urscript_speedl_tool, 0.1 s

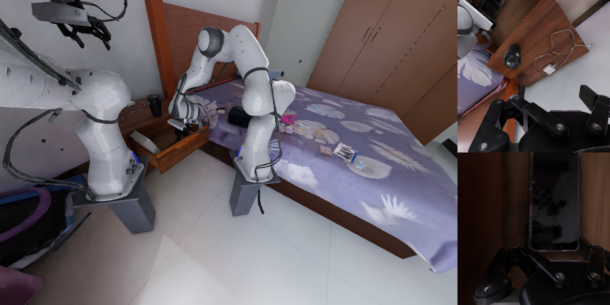R -264 696 863, -14 96 -22, -85 0 53, 79. L -547 141 753, -9 87 48, -97 2 -23, 88. Camera 538, 8 65 75, 99 -12 0

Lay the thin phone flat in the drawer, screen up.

speedl(in_tool([0.001, 0.003, -0.005, 0.00, 0.00, 0.00]), a=5) # right
rq_move(145) # right
speedl(in_tool([0.000, 0.000, 0.000, 0.00, 0.00, 0.00]), a=5) # left
rq_move(1) # left
